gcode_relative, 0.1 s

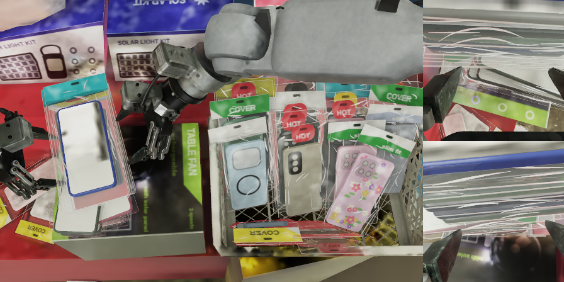R 461 153 400, -7 69 -72, 99 11 0, 88. L 447 269 397, 7 -59 -80, -99 -12 0, 88. Camera 117 62 1123, 39 -8 -92, -21 -98 0

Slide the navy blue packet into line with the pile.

T1 G91 G1 X2.2 Y-5.5 Z-3.7
T2 G91 G1 X1.0 Y4.9 Z-2.5 A-1.8 B-0.4 C0.2 S88.2
